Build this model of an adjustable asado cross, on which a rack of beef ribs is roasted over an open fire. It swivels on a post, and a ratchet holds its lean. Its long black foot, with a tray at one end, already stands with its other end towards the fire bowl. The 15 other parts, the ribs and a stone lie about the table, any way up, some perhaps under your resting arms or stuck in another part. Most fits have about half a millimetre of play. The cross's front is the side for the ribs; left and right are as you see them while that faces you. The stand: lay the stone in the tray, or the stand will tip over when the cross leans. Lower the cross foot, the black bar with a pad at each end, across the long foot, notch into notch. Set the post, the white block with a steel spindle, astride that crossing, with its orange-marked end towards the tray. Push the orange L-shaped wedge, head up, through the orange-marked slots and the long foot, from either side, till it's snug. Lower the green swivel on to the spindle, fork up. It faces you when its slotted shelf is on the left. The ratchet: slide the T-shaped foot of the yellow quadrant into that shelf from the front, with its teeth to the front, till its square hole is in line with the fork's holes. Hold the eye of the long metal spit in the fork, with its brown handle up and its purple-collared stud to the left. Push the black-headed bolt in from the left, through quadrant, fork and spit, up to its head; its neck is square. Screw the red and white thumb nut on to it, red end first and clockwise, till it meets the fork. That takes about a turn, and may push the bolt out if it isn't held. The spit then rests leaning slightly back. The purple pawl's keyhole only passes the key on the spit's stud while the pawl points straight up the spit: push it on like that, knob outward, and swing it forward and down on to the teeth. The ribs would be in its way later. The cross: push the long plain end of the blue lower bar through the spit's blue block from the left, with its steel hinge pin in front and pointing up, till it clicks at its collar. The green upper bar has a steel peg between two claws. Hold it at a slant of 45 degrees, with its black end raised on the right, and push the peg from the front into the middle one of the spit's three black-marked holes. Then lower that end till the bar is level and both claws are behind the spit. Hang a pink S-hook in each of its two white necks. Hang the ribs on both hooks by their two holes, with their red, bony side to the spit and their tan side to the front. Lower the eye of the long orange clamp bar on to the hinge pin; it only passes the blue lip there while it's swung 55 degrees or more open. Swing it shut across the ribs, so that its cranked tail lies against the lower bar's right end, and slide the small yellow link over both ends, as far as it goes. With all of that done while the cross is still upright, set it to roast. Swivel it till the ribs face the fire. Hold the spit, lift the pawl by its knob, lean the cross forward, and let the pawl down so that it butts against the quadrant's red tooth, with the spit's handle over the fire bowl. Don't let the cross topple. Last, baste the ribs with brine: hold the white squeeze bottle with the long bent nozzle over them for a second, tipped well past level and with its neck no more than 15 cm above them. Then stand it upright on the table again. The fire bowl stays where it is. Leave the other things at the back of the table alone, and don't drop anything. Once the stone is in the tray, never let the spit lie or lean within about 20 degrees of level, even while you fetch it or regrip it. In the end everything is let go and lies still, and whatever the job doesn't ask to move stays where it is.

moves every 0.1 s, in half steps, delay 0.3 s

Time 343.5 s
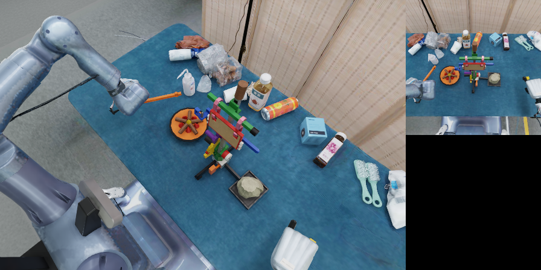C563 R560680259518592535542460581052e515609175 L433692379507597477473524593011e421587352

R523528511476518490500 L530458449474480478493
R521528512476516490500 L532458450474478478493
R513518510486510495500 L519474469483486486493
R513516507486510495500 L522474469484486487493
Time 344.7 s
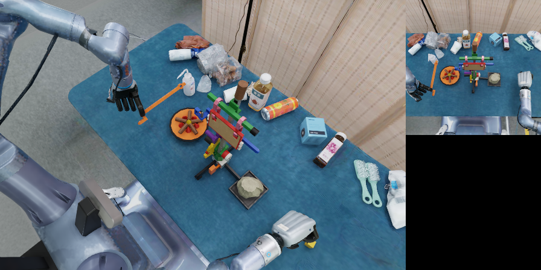C563 R574694261544588480559488580047e520626196 L449671353552569450463571559011e402571355

R514518508483512492500 L533470457483486486493
R517520508481512490500 L538468453483484486493
R516520507481510490500 L536468454483486486493
R518526498486508492500 L538468453483488486493
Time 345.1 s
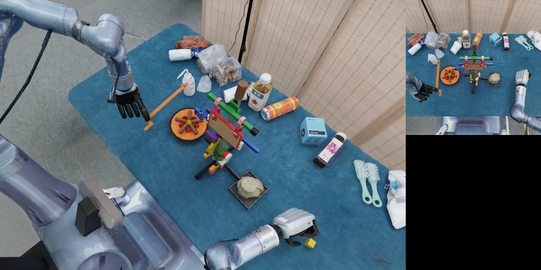C563 R578698262547581465565495576042e519632206 L455665345563558448464581547010e399570355

R523532491489506494500 L539468451481486485493
R521534487491504497500 L539468451483486486493
R510520496 L538468453483484486493
R501506501 L542466449481486485493
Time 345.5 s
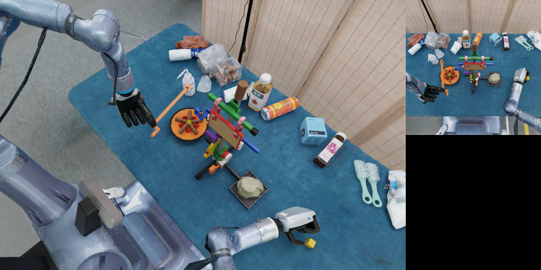C563 R582702261550573453570499572042e517636215 L463659335573545449469589533010e397570356

R499500504 L538468453483486486493
L539468451483486486493
L540468450481486485493
L539468451481486485493
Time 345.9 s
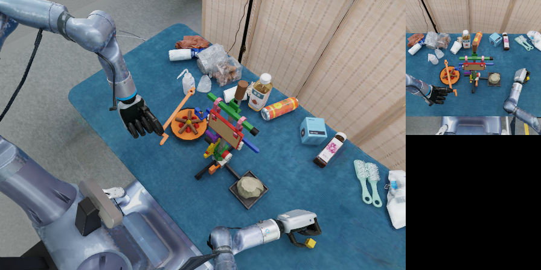C563 R584705260550571450571500571042e515638218 L471652325583531453475595518010e395570356

L536470454483488486493
L532472459486490489493
L529476464487490490493
L524482470489492492493
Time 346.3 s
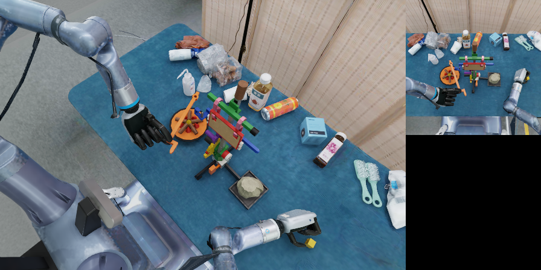C563 R584705260550571450571500571042e515638218 L478646316589517459483598504010e394572357

L518486476493494493493
L514494483494496494493
L514498486494496494493
L514500489496496496493
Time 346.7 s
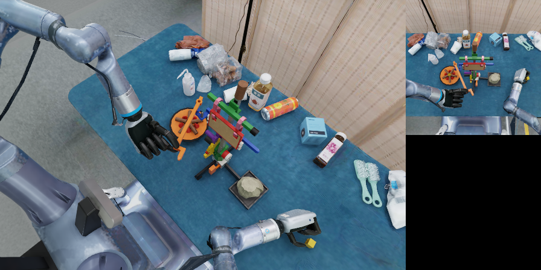C563 R584705260550571451570500571042e515638218 L484642310593508464489599495010e394573357

L513502490496496496493
L513500490496496496493
L511500489496498496493
L510502490497498497493
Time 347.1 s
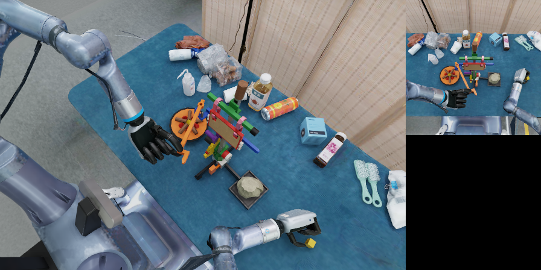C563 R584705260550571450571500571042e515638218 L486641307594504467493599491010e395574357

L506502494
L501500496
hold
hold
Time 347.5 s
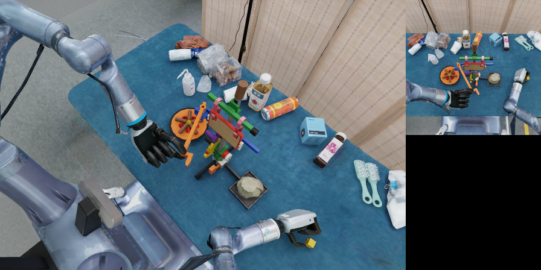C563 R584705260550571450571500571042e515638218 L488642306595501468495599489010e396575358

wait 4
L499506501
L497512503501502504493
L497512503
L496510501501502504493
L496514501
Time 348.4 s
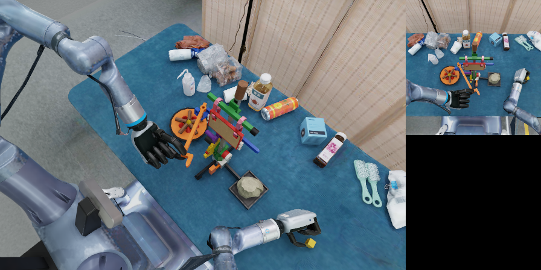C563 R584705260550571450571500571042e515638218 L488642305595501468495599489010e396575358

L496512501501502504493
L499506501
hold
hold
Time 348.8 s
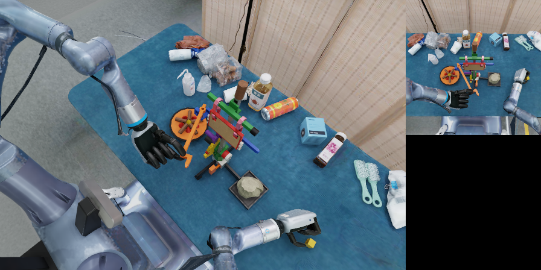C563 R584705260550571450571500571042e515638218 L488645306594504467492599490010e397576358

hold
L500506497
L499510496
L500510497
L499510499
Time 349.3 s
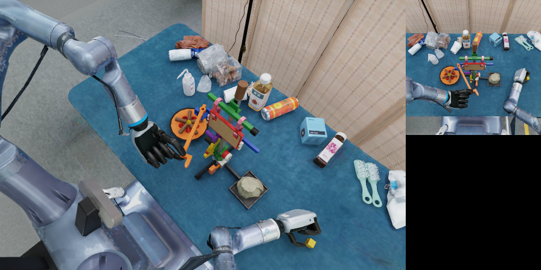C563 R584705260550571450571500571042e515638218 L487645306594505467491599490010e398576358

L500512500
L500512500
L499512499
L499514499
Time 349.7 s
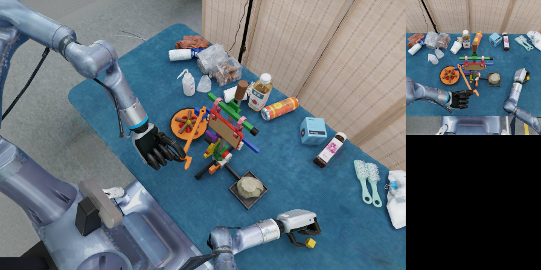C563 R584705260550571450571500571042e515638218 L487647305594505466491599490010e398577358

L497514500
L500514500
L500508500
hold
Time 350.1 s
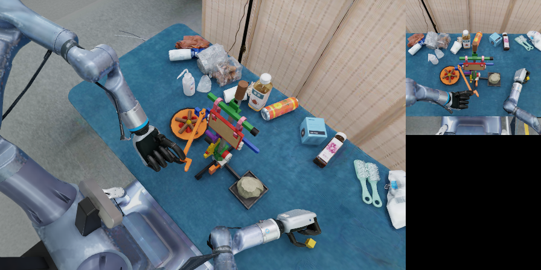C563 R584705260550571450571500571042e515638218 L487650305594505466491599490010e399579358

hold
hold
L524500495500484503493
L547500490501466504493
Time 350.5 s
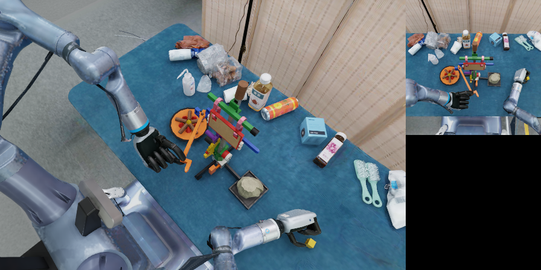C563 R584705260550571450571500571042e515638218 L487651305594505466491599490010e400579358

L558498484504466501493
L558500487507468501493
L558502492507468501493
L559502494506468503493
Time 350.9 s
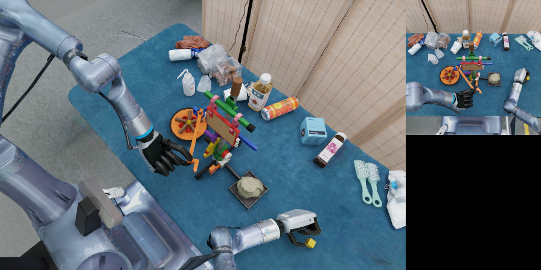C563 R584705260550571450571500571042e515638218 L493651305598508484490599488010e406575356

L561504501506466503493
L558504504507466504493
L555506509507466504493
L555506515507464504493
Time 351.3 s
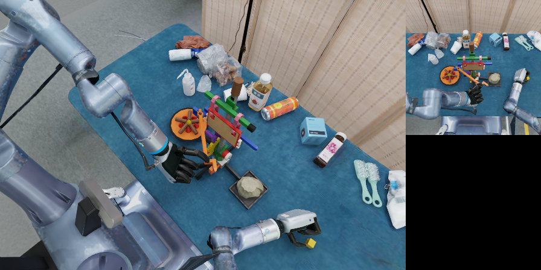C563 R584705260550571450571500571042e515638218 L505652305599512513490599487010e421569347

L554508519507464504493
L551508522504466504493
L528506514503480503493
L520506514503482503493
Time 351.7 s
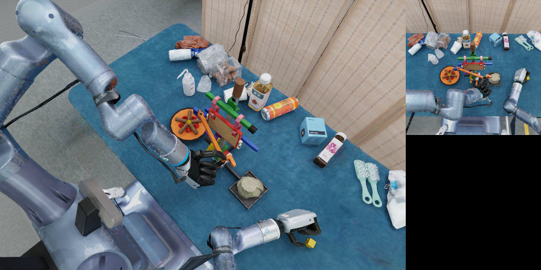C563 R584705260550571450571500571042e515638218 L517653308591514539491599488010e434569336

L523506517501478504493
L521504512503484503493
L516504510501486501493
L513502513501486501493
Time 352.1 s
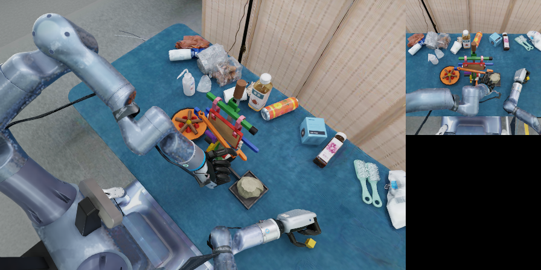C563 R584705260550571450571500571042e515638218 L524654312582514555491599488010e441572329

L511502511500488503493
L506502506500494503493
L504502504501494501493
L509502506501492501493
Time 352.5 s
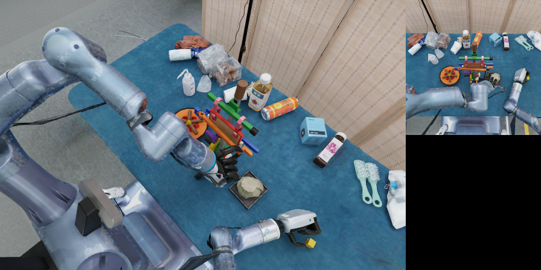C563 R584705260550571451571500571042e515638218 L527655314576515563491599488010e445574324

L511502508501490501493
L510502510501490501493
L506502503
hold
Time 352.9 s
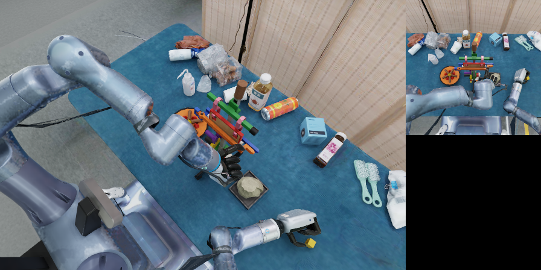C563 R584705260550571451571500571042e515638218 L529655316572515567491599488010e446575322

hold
hold
hold
R506508494
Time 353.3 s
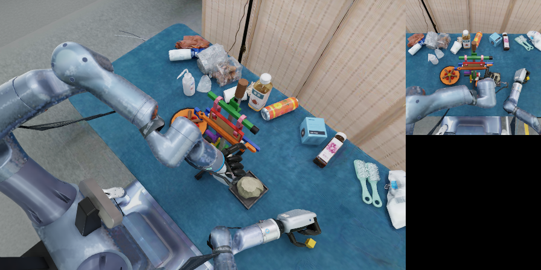C563 R584705260550571451571500571042e515638218 L530656317570515570490599488010e448577320

R508514489
R507514487
R506514489
R507514490
R506514489499498499500
R504512490
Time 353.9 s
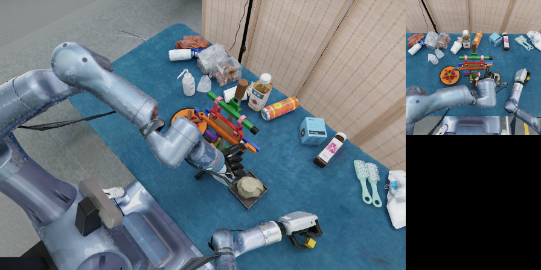C563 R585707259550571451571500571042e514639218 L530656317570515570490599488010e448577320

R501510493
R504506496499500501483
R506506497499500501483
R506502497500500500471
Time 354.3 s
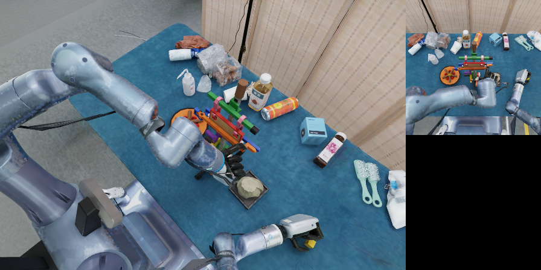C563 R587709257551571451570500572042e514639218 L530656316570515570490599488010e448577320

R501500499501500499479
R500500500500500500484
R500502497500500500484
R499502499500500500484
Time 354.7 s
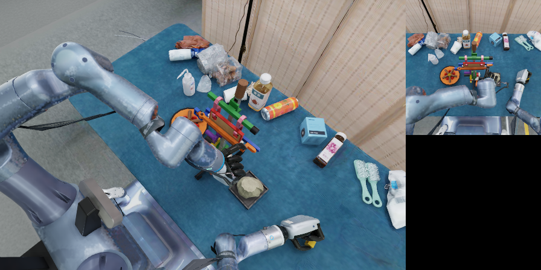C563 R588710257550571451570500572021e514639218 L530656316570515570490599488010e448577320

hold
hold
hold
hold
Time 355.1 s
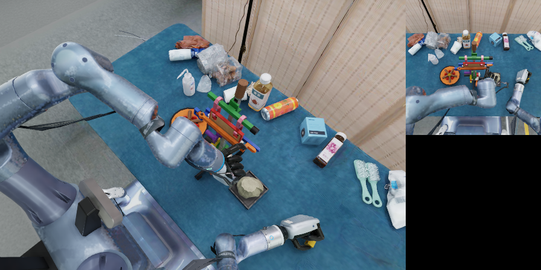C563 R588710257551571451570500572021e514639217 L530656316570515570490599488010e448577320

R499468501499498499490
R497436503497496497490
R496428513491486489490
R490442519486476483490
R479458527484470482490
R481460526483470480490
R482464527481470482490
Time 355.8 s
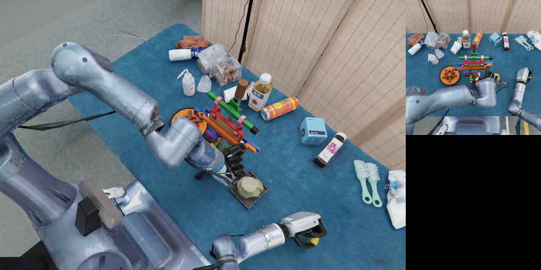C563 R586700259557566451564501577021e518634214 L530656316570515570490599488010e448577320

R482464527481468482490
R482462527483468480490
R482462530483470480490
R482464530483470480490
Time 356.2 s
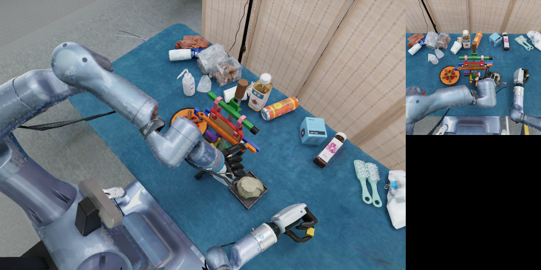C563 R582693264575551458546505588021e521631212 L530656316570515570490599488010e448577320

R481462531483468480490
R482462530483468480490
R482462530483468480490
R482464530481468482490
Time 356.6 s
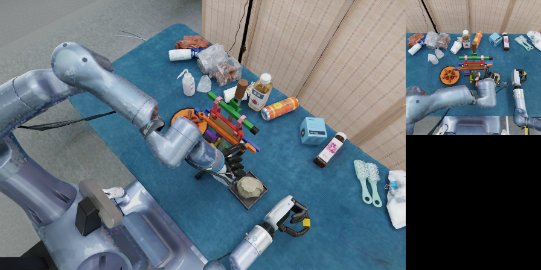C563 R578686270589536470527512595021e523626210 L530656316570515570490599488010e448577320

R481466531481470482490
R481466531481470479490
R481466531481468482490
R482466530481468482490e514454497
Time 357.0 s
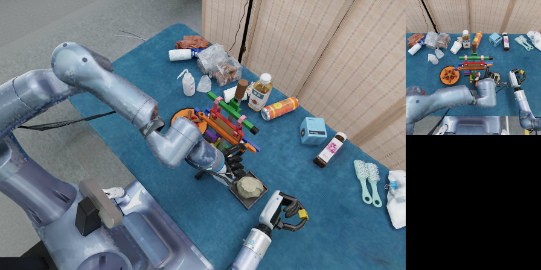C563 R574679275597520487508522597021e527619210 L530656316570515570490599488010e448577320

R485466530480468480490e511452500
R483470528480470480490
R483468528483470480490
R482468530481468482490
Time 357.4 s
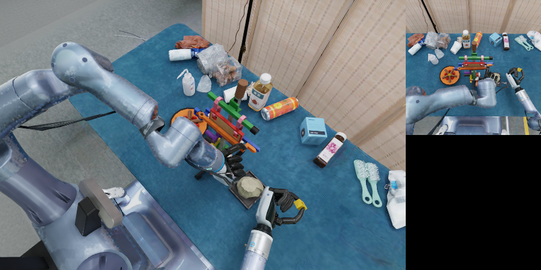C563 R570673281600507507491535593021e529611211 L530656316570515570490599488010e448577320

R485470530480468480490
R486468528480468480490
R485472527480468480490
R488472527481470479490
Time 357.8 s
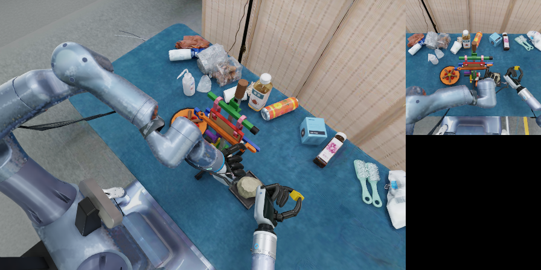C563 R566667286596496528477549584021e531601213 L530656316570515570490599488010e448577320

R486474526481470479490
R488476524480468480490
R488478521480468480490
R488480521481468479490
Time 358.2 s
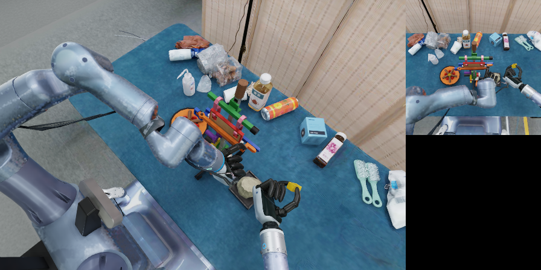C563 R563662292587489549468563570021e531591217 L530656316570515570490599488010e448577320

R486484520483468480490
R483486520480468480490
R480486520480468480490
R480486523483468480490
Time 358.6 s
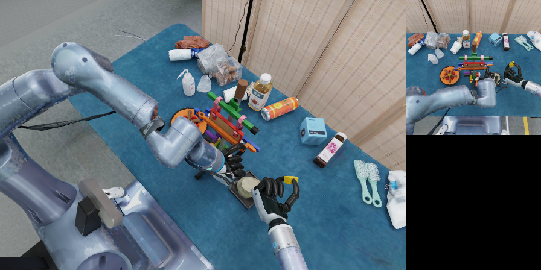C563 R561659295572487568463576553021e530583222 L530656316570515570490599488010e448577320

R479488521483468480490
R476490522483468480490
R478490520483468480490
R479492519484470482490
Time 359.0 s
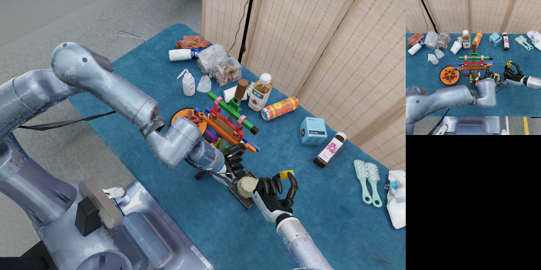C563 R557657299554489584464587534021e528578227 L530656316570515570490599488010e448577320

R479494519487474485490
R480496514489480489490
R489498509493488493490
R490498507494490494490
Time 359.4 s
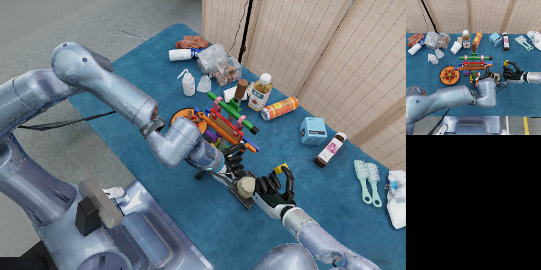C563 R553656302534494594471594516021e525575233 L530656316570515570490599488010e448577320

R489498509493486493490
R485496513491484492490
R486496511490484490490
R489496509494490494490
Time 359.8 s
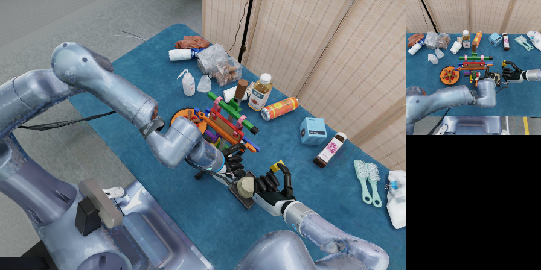C563 R551656304525498597475597508021e524573237 L530656316570515570490599488010e448577320

R496498504
hold
hold
hold
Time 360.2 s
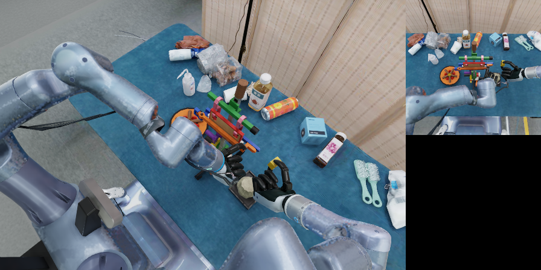C563 R549655306517502599480598502021e522572240 L530656316570515570490599488011e448577320

R490498507493488493490
R482496513487476485490
R483494514490480487490
R486500511494490494490
R487504510496492496490
R487504513496492496490
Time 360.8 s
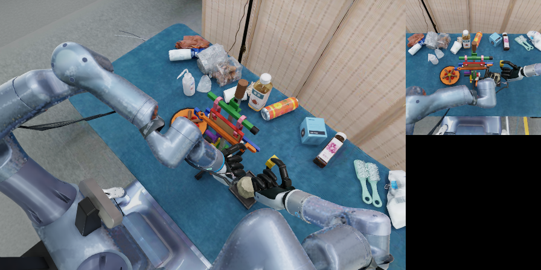C563 R547655307508506600486599495021e521572243 L530656316570515570490599488011e448577320

R489502511496492496490
R486502511496492496490
R487502510496494496490
R493502507
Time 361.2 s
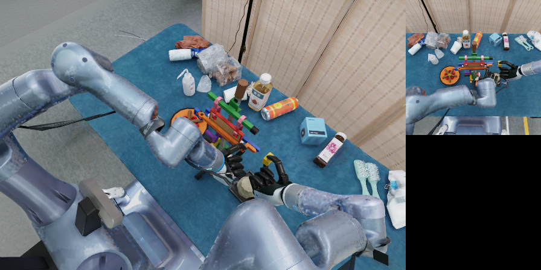C563 R545655309502509600489599491021e519572245 L530656316570515570490599488011e448577320

hold
hold
hold
hold
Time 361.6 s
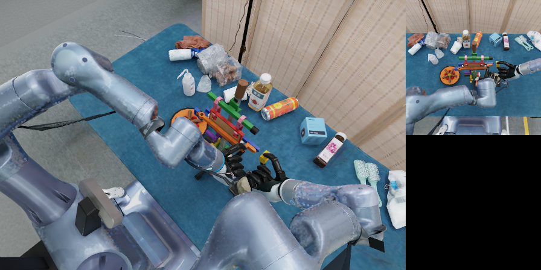C563 R543656310499511599491599488021e518572247 L530656316570515570490599488011e448577320

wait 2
R493500504506500506490
R487500510511502514490
R487500510511502514490
R485498513509500511490
R482498513504500507490 L503498497
R479496516 L504496496
